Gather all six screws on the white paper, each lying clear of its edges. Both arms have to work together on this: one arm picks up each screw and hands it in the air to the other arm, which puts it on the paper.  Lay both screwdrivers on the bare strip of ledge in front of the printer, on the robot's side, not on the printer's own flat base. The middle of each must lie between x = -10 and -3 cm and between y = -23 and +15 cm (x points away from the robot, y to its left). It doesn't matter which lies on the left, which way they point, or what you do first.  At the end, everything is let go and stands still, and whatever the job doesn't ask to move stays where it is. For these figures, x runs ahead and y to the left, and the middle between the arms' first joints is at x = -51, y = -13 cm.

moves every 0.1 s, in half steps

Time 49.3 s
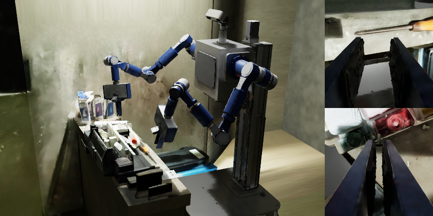C520 R439690727510596476410519539004e481648784 L493687629475591534470460587020e563666603

R564478419480574467500 L447474598540504508500
R565478415479568465500 L447474598540504506500
R567478416480564463500 L449476598538504506500
R569480412477548464500 L449474598538504508500
R572484409471534468500 L449474598538504506500
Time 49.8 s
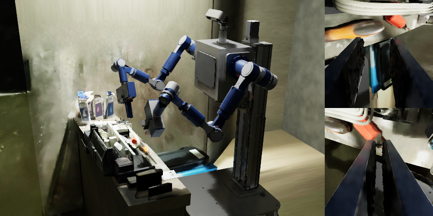C520 R457685705519584449454553571004e495658770 L479681655472572564476430568020e558666615

R575486406470522472500 L455480592535504504500
R576488402469514474500 L461486584530502505500
R572488407468512476500 L474500565520502503500
R570488415470510478500 L486510550510502502500
R547492441480508484500 L493510530
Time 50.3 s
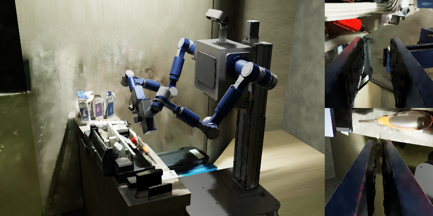C520 R475682681527562427476578557004e513665761 L471679673471557577480418553020e555667624

R530494464487506489500 L498508516
R513496483493502495500 L500506506
R504500495
hold
hold
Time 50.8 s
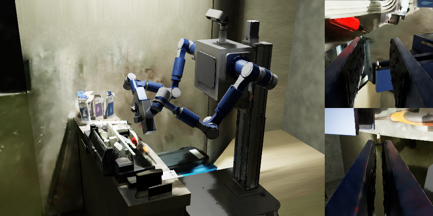C520 R478682678528558424480581554004e517665759 L471680674471557577480418553020e556667625

hold
L500502504
L499504508
L501506513500500500495
L503508516500500500495
L502506511
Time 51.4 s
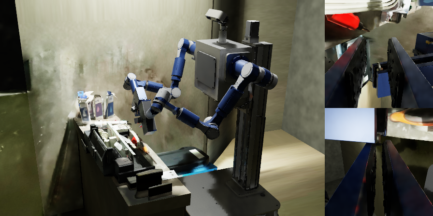C520 R478682678528558424480581554004e517665759 L471682677472557577480418554017e556668627

L502504507
L500502504500500500495
L499500502500500500495
L500500500500500500495
L502500501500500500495
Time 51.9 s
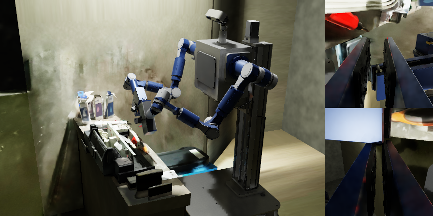C520 R478682678528558424480581554004e517665759 L471682677472557577480418553009e557668627

L502500501500500500495
L500500500500500500495
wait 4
L500500500500500500507
hold
hold
hold
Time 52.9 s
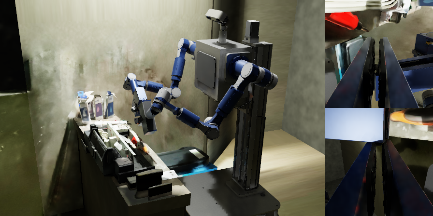C520 R478682678528558424480581554004e517665759 L471682677472557577480418553003e557668627

R500500500500500500514
R500500500500500500509
hold
hold
hold
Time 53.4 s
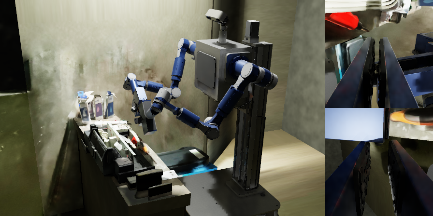C520 R478682678528558424480581554014e516665759 L471682677472557577480418553003e557668627

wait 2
R496494511502500501500 L498500499
R491488524503498503500 L496500499
R473490550508490514500 L496496492
R459494570513484522500 L497492486
R442502583519476530500 L510488455492498499500
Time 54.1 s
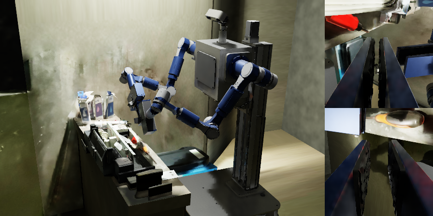C520 R471680690528567431465574557014e508664764 L472681675472558577480418554003e556668625

R431510588523472536500 L525488426484498498500
R426514590524470539500 L536500402472498496500
R428514591524470539500 L546512387462496492500
R428514593525468535500 L550518382458496493500
R428514591526466533500 L550520382457496495500
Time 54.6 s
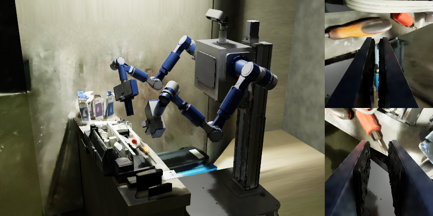C520 R453683713518587455428543554014e489656777 L483683648474579555475439575003e558666612

R428514591528464529500 L550520382460496494500
R430514591529462526500 L551520380460494494500
R428512593530462524500 L551520380458494493500
R428512591530462524500 L550520382458496493500
R439526578527466520500 L548520386460496494500
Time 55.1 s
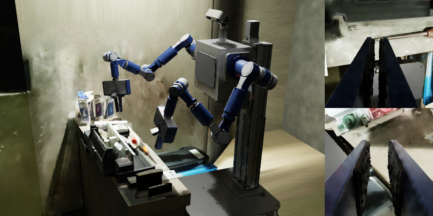C520 R435687736508598484406512531014e478645788 L495688617477595520468473591003e564664599

R451538565525470518500 L547522389460496494500
R473564539520476514500 L536536413468496495500
R492584516516480508500 L525548437476498495500
R504582501509486503500 L518556458484498496500
R508568495506492502500 L514556469488498498500
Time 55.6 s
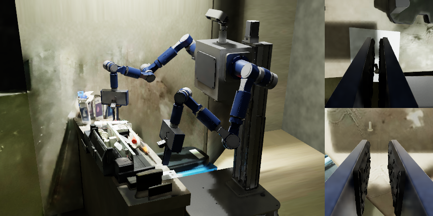C520 R430704744500600500401500514014e478647791 L503699599480598497466496594003e573665591

R508544496 L509542482492500499500
R505522498 L504526489494500500500
R501508498 L502512494
L501504498
hold
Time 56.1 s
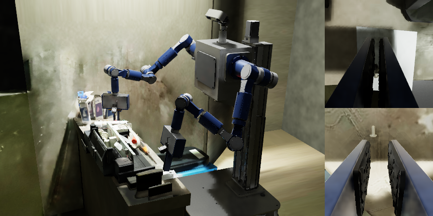C520 R431709743500600501401500513014e480650791 L504703597480598493466499594003e577667591

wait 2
R503502499 L500504500
R503504499 L501508498
R503510497 L501516498
R507512494 L503522499
R506512496499498502500 L502522501
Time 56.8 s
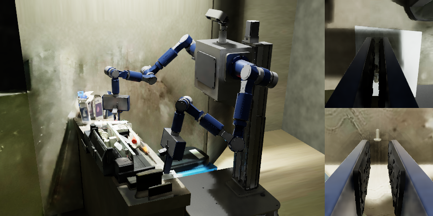C520 R432711742500600500401500512014e481651791 L504707597480598493465499594003e578668591

R503514497 L500518500
R503510499 L500512500
R502506501 L500508500
L500504500
hold
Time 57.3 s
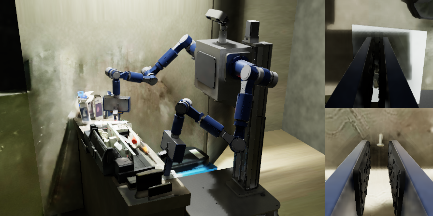C520 R432712742499600500401499511014e481652791 L504709597480598493465499594003e580669592

hold
hold
R498500499500500500495 L500500500501500498514
R498500499500500500495 L500500500501500498509
R500502500500502500495
R500502500500502500495
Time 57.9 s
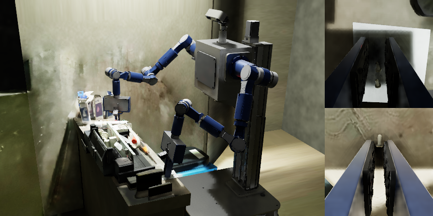C520 R433712741500600500401500511005e481652791 L504710596481598493465500594013e580669592

R498500499500500500495
hold
hold
hold
R500502500500500500507
hold
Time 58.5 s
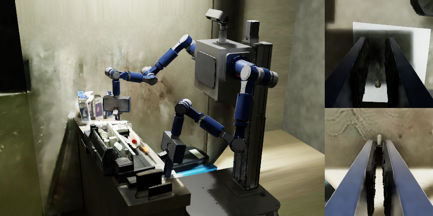C520 R433712741500600500401500511004e481651791 L504710596481598493465500594013e580669592

hold
hold
R497494501 L500492500
R495488502 L500484500502500501500
R492462504496516499500 L497452509508500503504
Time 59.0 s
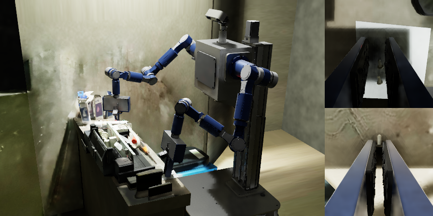C520 R432711742500600500401500514004e481651790 L505707596482598494465499594014e578668592

R490438505493530495500 L494426517512500502500
R496420494488548491500 L480420544522502504506
R504410484483562487500 L469424565530504505500
R527430455477560481500 L460444592536504507500
R550452429475554476500 L452462608540504508500
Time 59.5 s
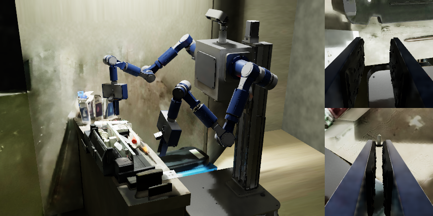C520 R434692736507598483420516558004e480648786 L497689613477595519469474591020e566664596

R567466412474550473500 L446470617542504507500
R569472404474548473500 L446472617542504507500
R573476401472544473500 L448472617542504507500
R575476402471542474500 L448472617540504506500
R575480402470530476500 L448472617540504506500
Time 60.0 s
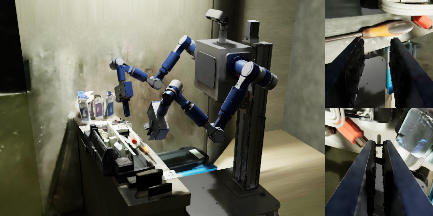C520 R452685711517587454457548576004e492657774 L484683644473580554474440576020e559665610

R575484402468518477500 L449472615542506507500
R575488402468512477500 L450474612540504508500
R576488402467508479500 L454478609538504508500
R573488405468506482500 L468494588526502503500
R569488410471506481500 L480508567515500501500
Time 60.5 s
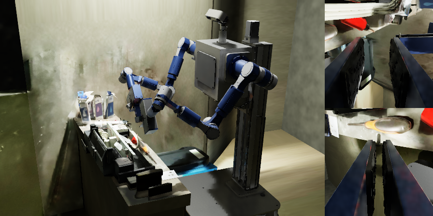C520 R471682686525566430475575561004e509664763 L472678670471558576480419555020e556666623

R549492435480504486500 L491510541506502500500
R532494459486502491500 L496510522
R515498482493500495500 L499506508
R506500496
hold
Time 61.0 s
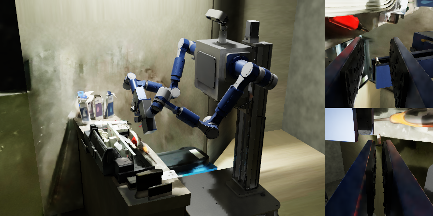C520 R477681678528558424480581555004e516665760 L471679674472557577481418553020e556667626

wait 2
L499502504
L497506508
L498508512500500500495
L497510514500500500495
L498508510
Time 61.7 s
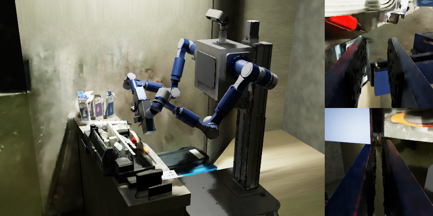C520 R477681678528558424480581555004e516665760 L471681676471557577481418553016e556668627

L500506506
L500502504500500500495
L499500502500500500495
L500500500500500500495
L500500500499500502495
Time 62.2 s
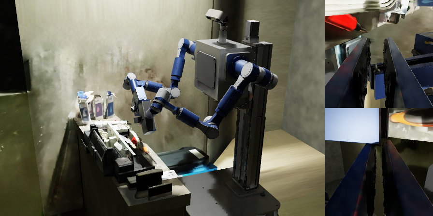C520 R477681678528558424480581555004e516665760 L471681677471557577481418553009e556668627

L500500500500498500495
L500500500500500500495
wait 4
L500500500500500500507
hold
hold
hold
R500500500500500500514
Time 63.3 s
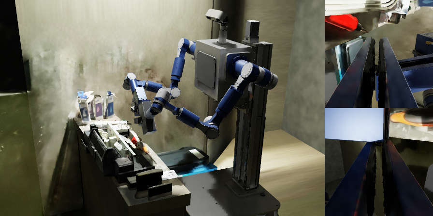C520 R477681678528558424480581555008e516666760 L471682677471557577480418553003e556668628

R500500500500502500509
hold
hold
hold
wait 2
R494494511501498503500 L498500499
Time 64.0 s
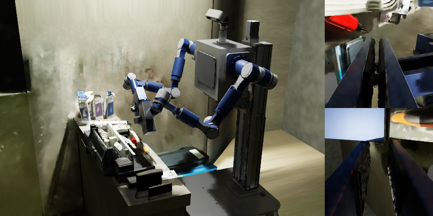C520 R477681678528558424480581555014e515665760 L471682677471557577480418553003e556668627

R489488524502496505500 L496500499
R466490545506484519500 L496496494
R447494562507472532500 L496494488
R426502569511464545500 L508490460494498500500
R416510571517456553500 L522488435486498497500
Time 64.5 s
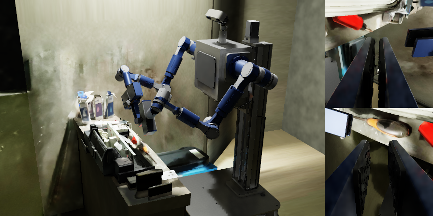C520 R465680692527571435447567551014e500661768 L472681672472559576480419556003e556667624

R409514573518454556500 L535498411472496496500
R409514573518454556500 L545510395462496494500
R409514573519452552500 L550520388458496493500
R409512573519448546500 L550522386458496493500
R409512573523444541500 L550520386458496493500
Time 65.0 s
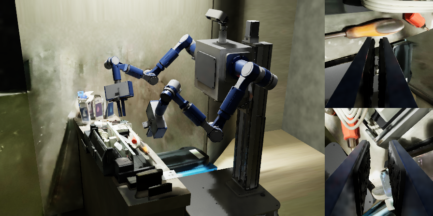C520 R442684711514590459406525522014e482647779 L485684644474583550474445579003e559666611

R411512574527442538500 L550520386456494492500
R411512574527440536500 L550520386456494492500
R412510572526440533500 L550520386458496493500
R421524563526446529500 L548524392460496494500
R433536554524452528500 L546526400460496494500
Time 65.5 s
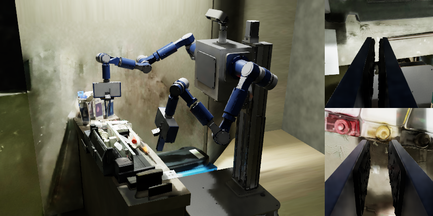C520 R420689728500599486404496471014e473631783 L497689615478597513467480592003e564664599

R460564532518462520500 L535538423468496495500
R481586516515470512500 L523548443478498496500
R495582509512480507500 L516554461484498496500
R500570500508488503500 L512556473488498498500
R501544498504494501500 L506540483492500499500
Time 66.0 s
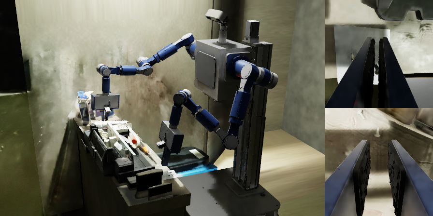C520 R415707732493600496413492452014e475634782 L502702603480598495466498594003e572667594

R502522501 L504524489
R500508500 L504512495
L501504498
hold
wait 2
R500502500 L501504498
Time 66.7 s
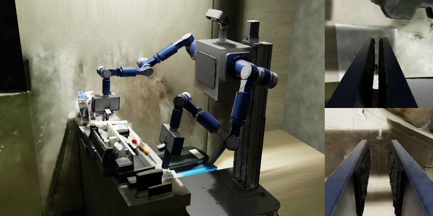C520 R415709732493600496413492451014e475635782 L502704602480598494466499594003e574668594

R501504498 L501510498498498499500
R500510496500498500500 L501516498
R500514496 L499522497
R499512497500498500500 L499522497
R498512499 L500518500
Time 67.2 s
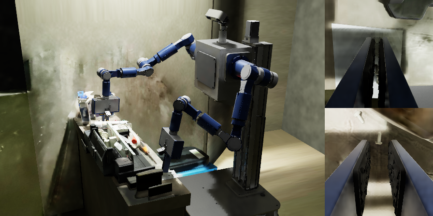C520 R415712732493600496414492450014e475635781 L502708602480598493465499594003e576669594

R500508500 L500512500
R501504498 L500508500
hold
hold
hold
hold
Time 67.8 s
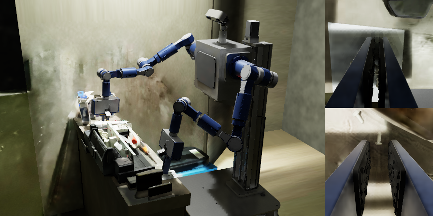C520 R415712732493600497414492450014e475635780 L502709602480598493465499594003e577670594

R500500500500500500495 L500500500499500502514
R500502500500500500495 L500500500499500502510
R498502499500500500495
R500500500500500500495
R500500500500500500495
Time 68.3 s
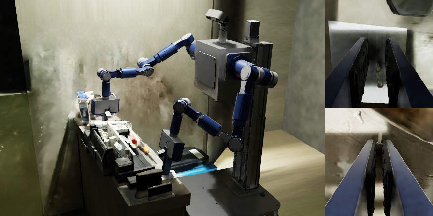C520 R415712732493600497414492449004e475634780 L503710601481598493465500594013e577670594

hold
hold
hold
R500500500500500500507
hold
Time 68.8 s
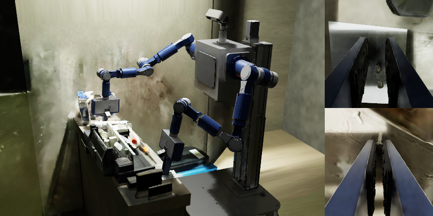C520 R415712731493600496414492449004e475634780 L502710601481598493465500594013e577670594

hold
hold
R500492500 L500492500
R503486499 L500486500
R516464502498516499500 L497458508506502500500
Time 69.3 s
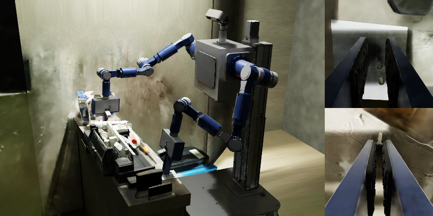C520 R416710731493600496413492451004e476635781 L503708601481598493465500594013e576669594

R530444507498530499500 L494432515510502502500
R548428509497546497500 L482420538520502503507
R564418511493560495500 L472422558528504504507
R575430487485562484500 L461440584536504507500
R581446466477560475500 L452460602540504506500
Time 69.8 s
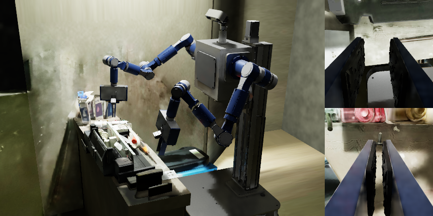C520 R431692731498600490400498500004e478643785 L496690616477596517468476592020e565665599

R586462440468558467500 L449470609542506507500
R588474424461556460500 L448472611542506507500
R590478418458554457500 L450472612542504507500
R590476418458554459500 L450470612542504507500
R586480417465554457500 L448472611543506505500
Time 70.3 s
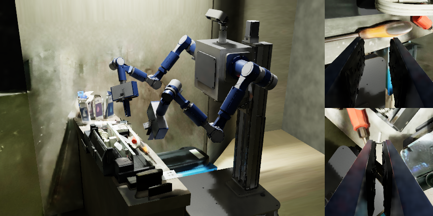C520 R454685711518586452420541543004e490657778 L483683645473580553474441576020e558665612

R585482414470552455500 L448470611545506506500
R579484408477548451500 L452474606540504506500
R574486404483544449500 L456478601537504505500
R565490405485536454500 L470494583526502503500
R557494408485528458500 L481506563516500504500
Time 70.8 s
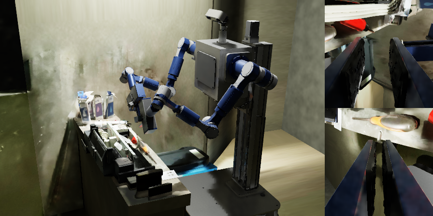C520 R473681686526565428467576556004e510665764 L472678670472558576480419555020e555666623

R539496434488518470500 L492510540506500502500
R524498458492510482500 L497510520
R509500480496504492500 L499506508
R504498495
hold
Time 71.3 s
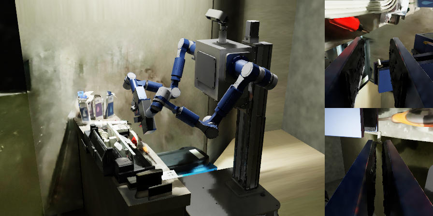C520 R477681678528558423480582554004e516665759 L471680674471557577480418554020e555667626

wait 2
L500502504
L500504506
L500504511500500500495
L501504513500500500495
L500504511
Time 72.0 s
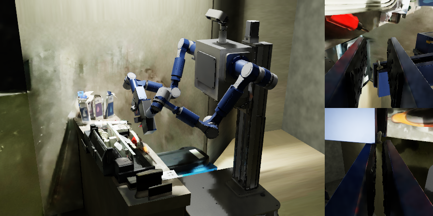C520 R477681678528558423480582554004e516665759 L471681676472557577480418554016e556668628

L500502506
L500500504
hold
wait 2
L500500500500500500495
L500500500500500500495
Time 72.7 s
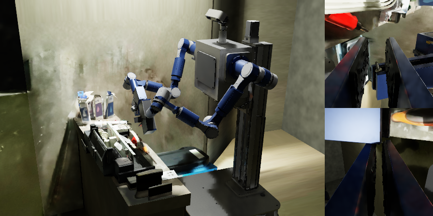C520 R478681678528558423480582554004e516665759 L471681677472557577480418554013e556668628

L500500500500500500495
L500500500500500500495
L500500500500500500495
L500500500500500500495
hold
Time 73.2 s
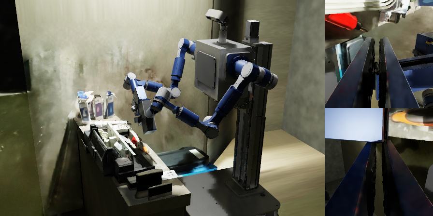C520 R478681678528558423480582554004e516665759 L471681677472557577480418554003e556668628

hold
hold
L500500500500500500507
hold
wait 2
R500500500500500500514
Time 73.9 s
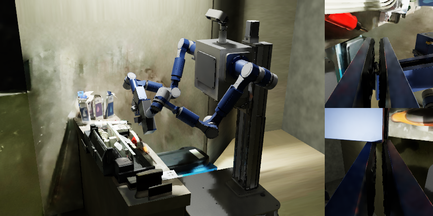C520 R478681678528558423480582554008e516665759 L471681677472557577480418554003e556668628

R500502500500500500509
hold
hold
hold
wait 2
R494494511503502499500 L498500499
